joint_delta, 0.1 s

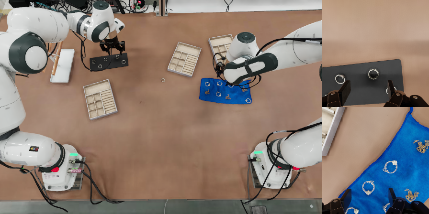R joints 20 12 3 -144 -5 156 83, 420 -337 50, -1 -2 -100, -82 -58 2, 68. L joints -9 38 -14 -100 17 136 -33, 617 297 50, 0 5 -100, 3 -100 -5, 67. Camera -113 14 1035, 35 1 -93, -1 -100 -1

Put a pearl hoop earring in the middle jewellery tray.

R505539496505508541526499 L512532494511489531523501
